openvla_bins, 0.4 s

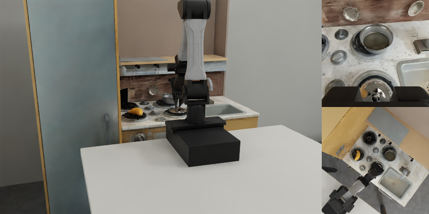R 76 -9 1435, -13 47 87, 98 -5 18, 13. Camera 426, 0 -96 -27

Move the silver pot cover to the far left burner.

123 109 124 128 127 127 0
